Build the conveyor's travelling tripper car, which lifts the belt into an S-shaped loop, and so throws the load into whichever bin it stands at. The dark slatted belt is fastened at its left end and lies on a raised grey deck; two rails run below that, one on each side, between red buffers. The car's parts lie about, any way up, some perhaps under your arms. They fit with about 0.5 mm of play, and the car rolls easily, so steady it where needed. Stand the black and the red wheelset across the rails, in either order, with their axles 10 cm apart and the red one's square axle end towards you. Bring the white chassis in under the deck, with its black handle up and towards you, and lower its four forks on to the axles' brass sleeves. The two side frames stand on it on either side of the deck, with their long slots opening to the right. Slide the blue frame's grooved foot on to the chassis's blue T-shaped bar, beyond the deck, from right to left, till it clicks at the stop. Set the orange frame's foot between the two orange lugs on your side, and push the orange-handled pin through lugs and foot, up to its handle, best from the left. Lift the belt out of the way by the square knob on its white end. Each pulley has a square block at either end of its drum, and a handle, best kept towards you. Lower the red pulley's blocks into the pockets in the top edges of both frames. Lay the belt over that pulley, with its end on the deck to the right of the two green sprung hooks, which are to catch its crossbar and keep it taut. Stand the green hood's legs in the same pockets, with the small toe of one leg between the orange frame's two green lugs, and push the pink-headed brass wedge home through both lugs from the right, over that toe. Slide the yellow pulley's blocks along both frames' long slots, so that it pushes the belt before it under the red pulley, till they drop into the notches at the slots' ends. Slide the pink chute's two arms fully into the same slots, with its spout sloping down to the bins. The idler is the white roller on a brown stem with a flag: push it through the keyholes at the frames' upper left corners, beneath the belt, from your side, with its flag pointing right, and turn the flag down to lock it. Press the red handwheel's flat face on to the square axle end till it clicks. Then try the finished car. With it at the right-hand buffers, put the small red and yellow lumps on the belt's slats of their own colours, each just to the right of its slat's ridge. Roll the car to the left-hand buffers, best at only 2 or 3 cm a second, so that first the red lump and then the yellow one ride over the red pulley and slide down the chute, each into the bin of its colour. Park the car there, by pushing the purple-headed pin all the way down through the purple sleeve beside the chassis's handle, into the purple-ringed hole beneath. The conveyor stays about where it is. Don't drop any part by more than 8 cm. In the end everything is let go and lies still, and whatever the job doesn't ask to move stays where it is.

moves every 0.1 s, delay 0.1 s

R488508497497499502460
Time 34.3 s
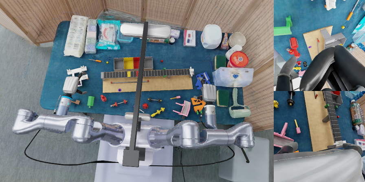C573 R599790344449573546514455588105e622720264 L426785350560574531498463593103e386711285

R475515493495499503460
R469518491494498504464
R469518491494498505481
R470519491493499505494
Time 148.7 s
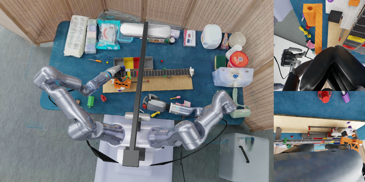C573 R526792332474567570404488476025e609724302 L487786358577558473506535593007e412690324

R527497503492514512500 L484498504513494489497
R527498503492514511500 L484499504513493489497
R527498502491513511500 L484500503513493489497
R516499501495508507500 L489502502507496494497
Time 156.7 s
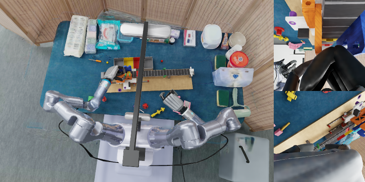C573 R551790334475575561415453523025e615733284 L487795368586551503497499600007e402734313

L510498499
L510498498
L510498498
L509498498
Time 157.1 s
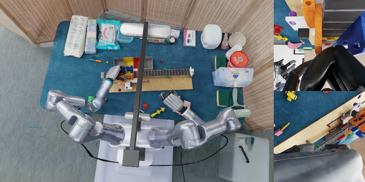C573 R551790334475575561415453523025e615733284 L490795368586551503497499600007e404735314

L506498498
L504498499
L504498499
L504498499
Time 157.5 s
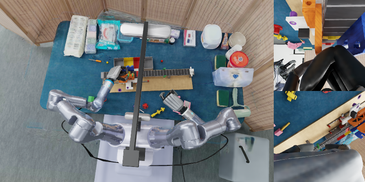C573 R551790334475575561415453523025e615733284 L491795368586551503497499600007e405736314

L503498499
L502498499
L502498500
hold
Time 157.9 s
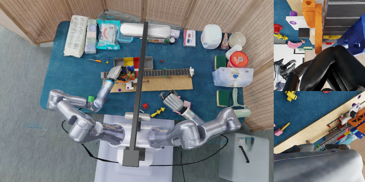C573 R551790334475575561415453523025e615733284 L492795367586550503497499600007e405736314

hold
hold
hold
L500500499
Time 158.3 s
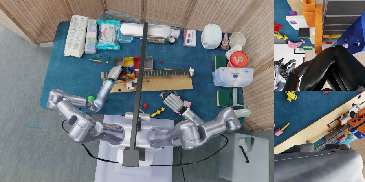C573 R551790334475575561415453523025e615733284 L492795368587550503497499600007e405736315

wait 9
L499501499499500500514
L499501499499500500511
L500500500499500500506
hold
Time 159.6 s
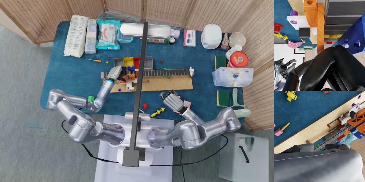C573 R551790334475575561415453523025e615733284 L492795367587550503497500600010e405736315

hold
hold
L499499500500500500514
L497498500500500500514
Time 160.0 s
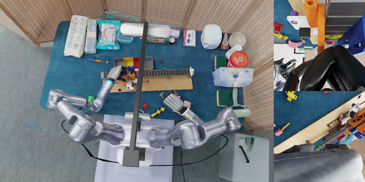C573 R551790334475575561415453523025e615733284 L492795367587550502497500600012e405735315

L487493501500501501508
L477489502500501502500
L471492513502502509500
L472497522502503514500
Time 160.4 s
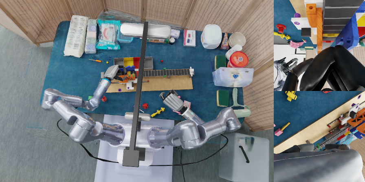C573 R551790334475575561415453523025e615733284 L486792368585553501499500600020e402729314

L484497517502502510500
L485499518502503511508
L481502522501505515508
L475502529502504518506
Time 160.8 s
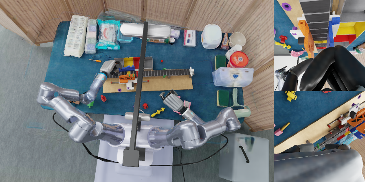C573 R551790334475575561415453523026e615733284 L477792377572569498505498600025e403716319

L476504527502504518500
L476507524502504518500
L475509523502504518500
L475512522502503518500
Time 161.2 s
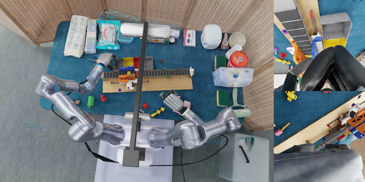C573 R551790334475575561415453523026e615733284 L468794386554584497511497599025e407707324

L475514521502503518500
L476517519502502518500
L476519518502502518500
L476520517502502518500
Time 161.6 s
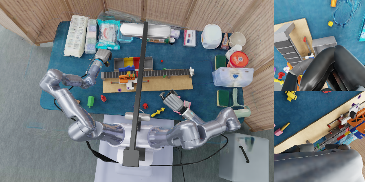C573 R551790334475575561415453523026e615733284 L457801395527596498517497599026e414706329

L475521516502502518500
L477522515503501518500
L477522515503501518500
L487513509501501511500
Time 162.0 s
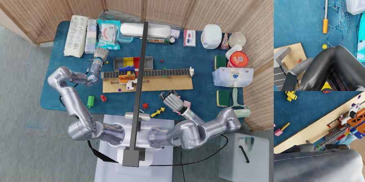C573 R551790334475575561415453523026e615733284 L449808401504600501520498598026e421709333

L488511508501500509500
L485513510502501510500
L486515508502501510500
L489510506501500508500
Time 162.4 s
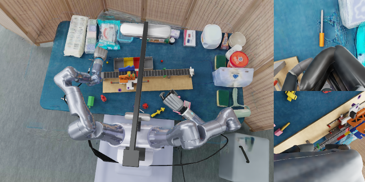C573 R551790334475575561415453523026e615733284 L443814405489599503521500598026e426714336

L494509504501500504500
L495508503
L495509501500500502500
L495508501
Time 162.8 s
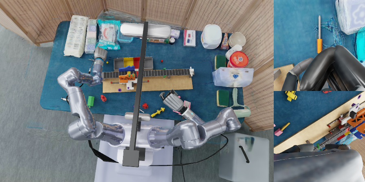C573 R551790334475575561415453523026e615733284 L441818407483598504522499598026e428719336

L496508501
L496508501500500502500
L495508500
L497506499
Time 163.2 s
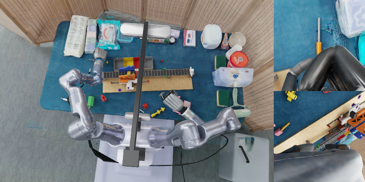C573 R551790334475575561415453523026e615733284 L440820407481598504522500597026e429721336

L497503500
L498502500
hold
hold
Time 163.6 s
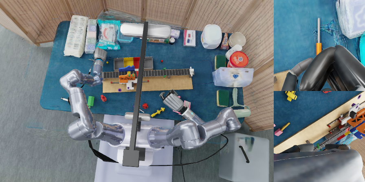C573 R551790334475575561415453523026e615733284 L439821407481598504522500597026e429722336

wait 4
L499505500
L498509500
L498509499
L499507500
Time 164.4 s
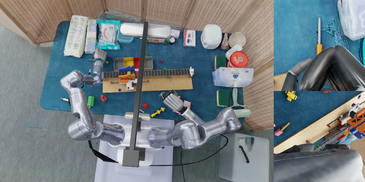C573 R551790334475575561415453523026e615733284 L439823407481598504522500598026e430724335

L499506500
L499507500
L498507500
L499505500500500500488
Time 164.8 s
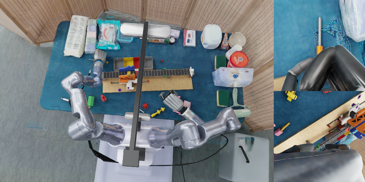C573 R551790334475575561415453523026e615733284 L438826407481598504522500598026e430727335

L499504500500500500488
L500502501500500500478
L500501500500500501484
L500500500500500500492
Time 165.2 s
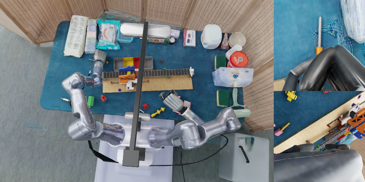C573 R551790334475575561415453523026e615733284 L438827407481598504522500598012e430728334

L501500500500500500492
L500500500500500500492
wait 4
R494501502492502504495 L501485499
R487502504485503507495 L502471498500502500492
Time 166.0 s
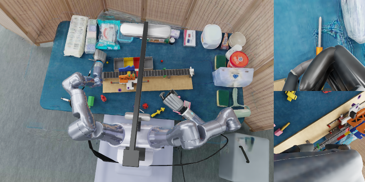C573 R550790335473577558417452527026e615732284 L438827406481598503522501598012e429725335

R487502504485502507500 L504462495502506501492
R490502503488502506500 L507464488502508501492
R492502503489502505500 L508468483502509501492
R495501502493501503500 L504480491502506501492
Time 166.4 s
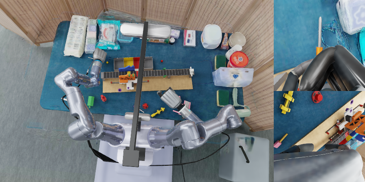C573 R546791336468584544422450538026e616730287 L440814403480598506530500595012e425715335

R495501503493502503500 L505481489501507501492
R493502503490502505500 L508476482501510502492
R492501503489502505500 L508471481503511502492
R491501504487502506500 L510476477504513503492
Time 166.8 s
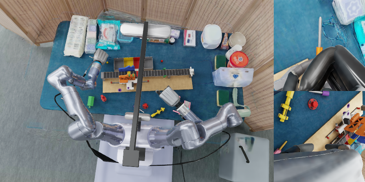C573 R543792336463587534426451546026e615728289 L444805397480597511542498591012e421707333

R489501504486503507500 L511480474504515503492
R493501504490502504500 L508487480502511502492
R492502503488502506500 L507489480503511504492
R490502504485503508500 L512488475505516505492
